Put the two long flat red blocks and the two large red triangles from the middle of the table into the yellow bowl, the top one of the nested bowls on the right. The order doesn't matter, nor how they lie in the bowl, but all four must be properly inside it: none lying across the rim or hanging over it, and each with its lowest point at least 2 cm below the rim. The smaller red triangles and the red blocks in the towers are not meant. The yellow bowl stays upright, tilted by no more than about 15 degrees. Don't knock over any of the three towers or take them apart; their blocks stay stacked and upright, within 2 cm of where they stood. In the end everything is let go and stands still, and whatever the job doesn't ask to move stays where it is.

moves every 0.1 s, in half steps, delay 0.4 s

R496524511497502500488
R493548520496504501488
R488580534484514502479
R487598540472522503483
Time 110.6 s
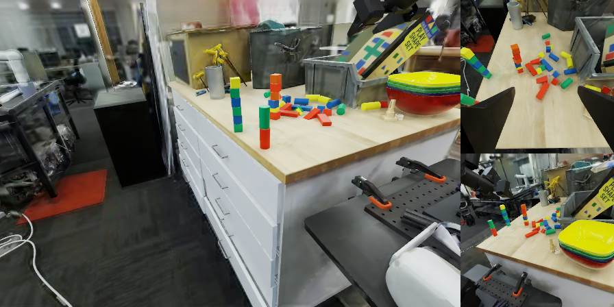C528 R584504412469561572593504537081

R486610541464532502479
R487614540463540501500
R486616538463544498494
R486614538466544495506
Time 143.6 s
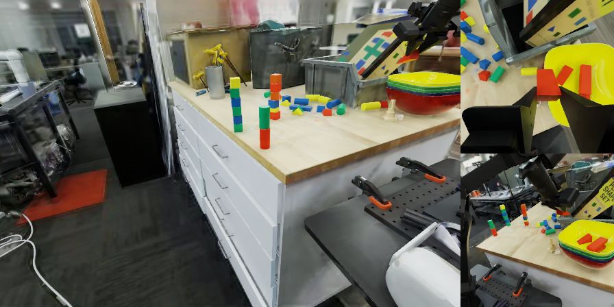C528 R649523443501586551600503494025

R519576508497506500490
R510556507498504501490
R504536505
R502526503
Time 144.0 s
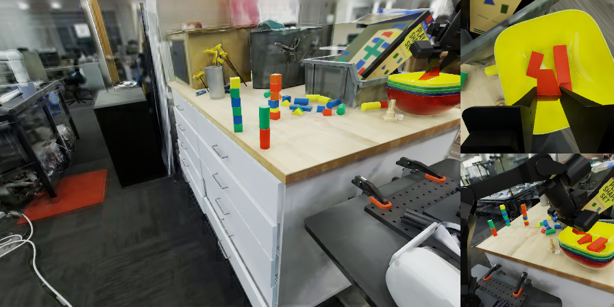C528 R663540443508589545597503478025

R501512502502500499520
R500504500502500499520
R500498500502500499519
hold
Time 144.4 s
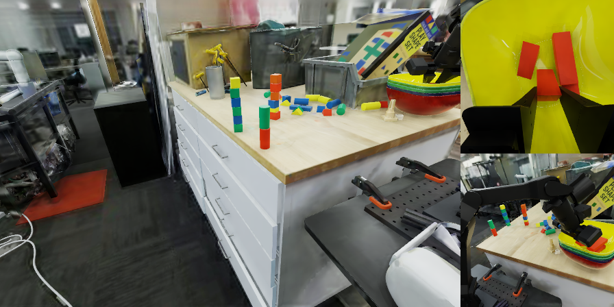C528 R665549444508589544597503476025

hold
hold
hold
R498474494
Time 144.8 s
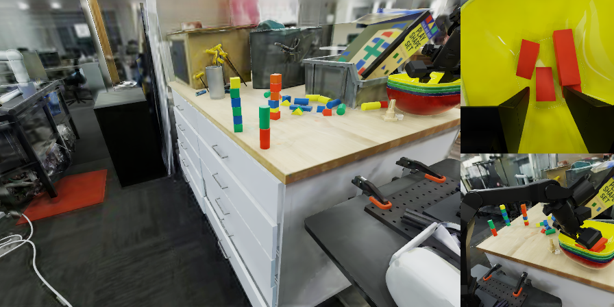C528 R665550444509589545597503476045

R494448489
R490438480500504500500
R485440471500508500500
R478438451498512501540
R476434438498514501540
R481438444500510500527
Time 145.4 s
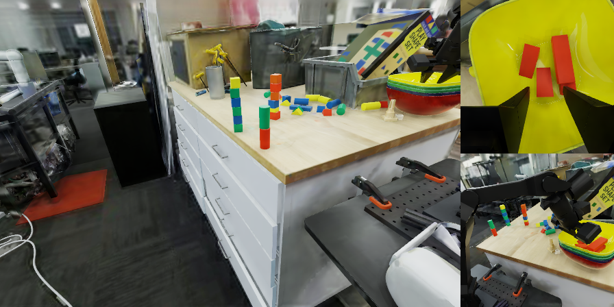C528 R664542442509589545597503475045

R484444459500504500505
R492468479
R497488492
hold
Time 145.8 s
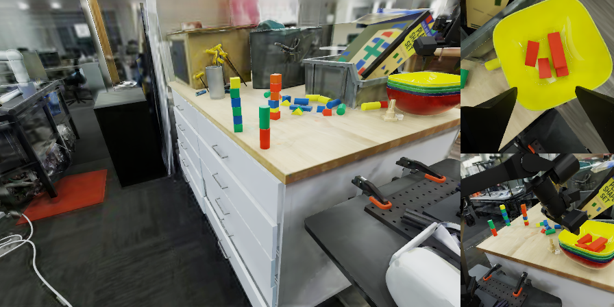C528 R659528432513589543594503467087

hold
hold
hold
hold
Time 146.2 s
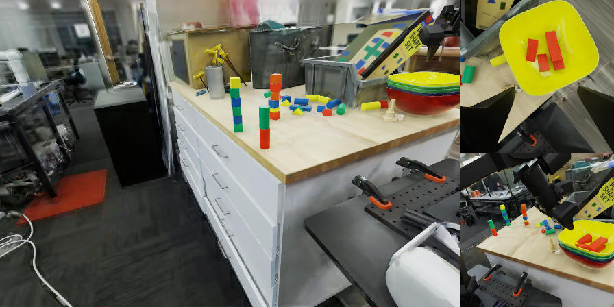C528 R658525430513589543594503467085

hold
hold
hold
hold
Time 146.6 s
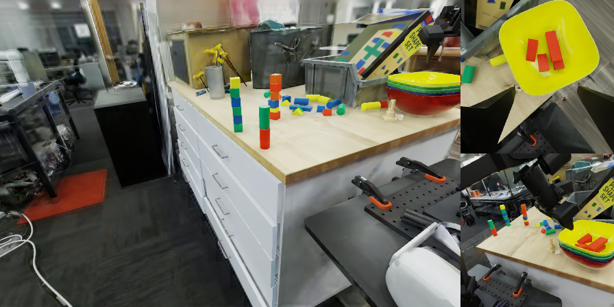C528 R658525430513589543594503467085

hold
hold
hold
hold
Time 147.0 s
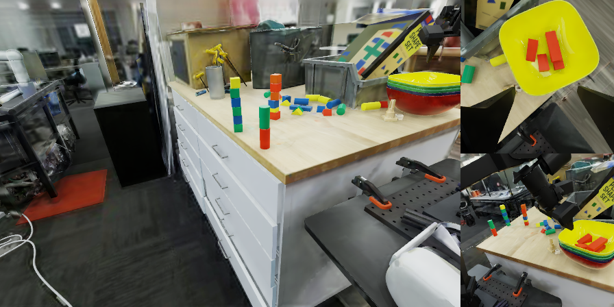C528 R658525430513589543594503467085

hold
hold
hold
hold
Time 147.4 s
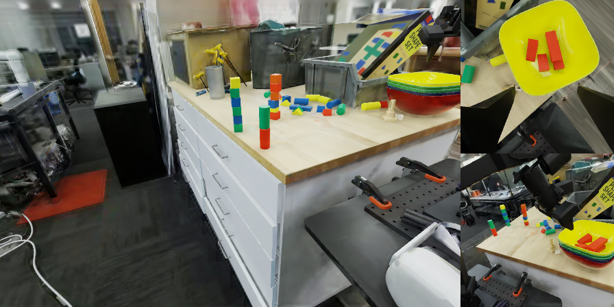C528 R658525430513589543594503467085

done
